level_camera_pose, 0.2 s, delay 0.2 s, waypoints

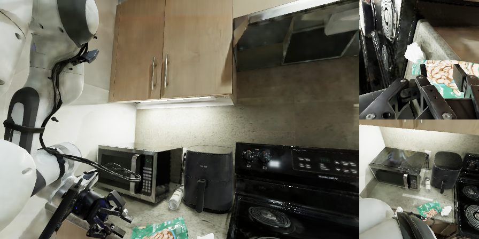R -153 294 464, 90 44 -1, -44 90 -4, 41. Camera 391, 0 -8 100, 100 -4 0
R462573366590544499456590496041

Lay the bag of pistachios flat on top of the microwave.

R457589368596529498471596498041
